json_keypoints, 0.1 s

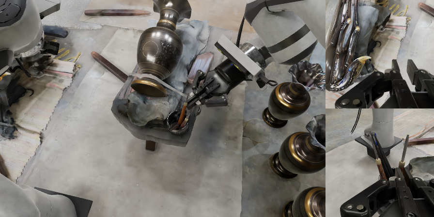R 349 -46 366, -64 67 -37, 73 68 -2, 8. L 338 361 500, 44 51 -74, 27 -86 -43, 19. Camera 3 -46 899, 51 11 -86, 22 -98 0
{"right": {"points": [426.0, -127.1, 410.5, 339.1, -55.9, 366.0, 359.3, -37.0, 365.4]}, "left": {"points": [285.1, 299.8, 588.7, 343.2, 344.2, 491.5, 332.3, 378.1, 508.5]}}

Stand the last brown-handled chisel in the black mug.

{"right": {"points": [430.1, -126.9, 404.2, 344.2, -56.2, 358.0, 358.7, -41.7, 357.8]}, "left": {"points": [285.0, 299.9, 588.8, 343.1, 344.2, 491.6, 332.2, 378.2, 508.6]}}
